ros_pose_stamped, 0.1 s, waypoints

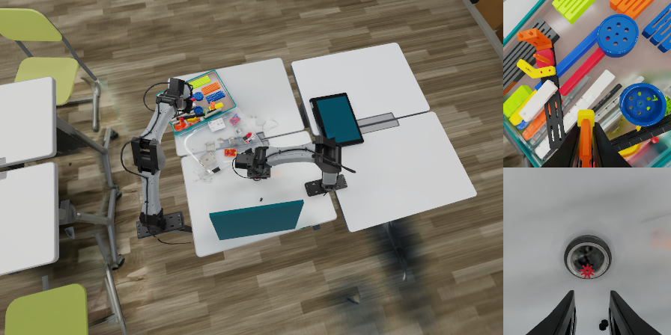R 114 -88 62, -1 1 -100, -25 -97 0, 29. L 546 184 91, 49 -8 -87, -46 -87 -18, 10. Camera -166 31 1160, 28 -9 -96, -23 -97 2
right_pose: {position: {x: 0.1135, y: -0.0883, z: 0.0619}, orientation: {x: -0.992, y: 0.128, z: 0.005, w: 0.002}}
right_gripper: {position: 0.0288}
left_pose: {position: {x: 0.5458, y: 0.1843, z: 0.0914}, orientation: {x: -0.933, y: 0.255, z: -0.254, w: 0.025}}
left_gripper: {position: 0.0105}

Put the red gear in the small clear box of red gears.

right_pose: {position: {x: 0.1129, y: -0.0898, z: 0.0262}, orientation: {x: -0.991, y: 0.133, z: 0.008, w: -0.015}}
right_gripper: {position: 0.0269}
left_pose: {position: {x: 0.5378, y: 0.1831, z: 0.0373}, orientation: {x: -0.940, y: 0.259, z: -0.220, w: 0.026}}
left_gripper: {position: 0.0061}
